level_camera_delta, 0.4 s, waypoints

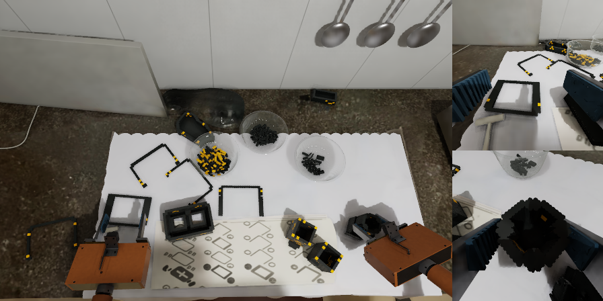R 400 725 82, -25 74 62, 93 0 38, 62. L -257 685 88, -3 38 93, 100 3 2, 88. Camera 798, 1 92 38, 100 -1 0

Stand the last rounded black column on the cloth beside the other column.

R500504500500500500518 L500500500
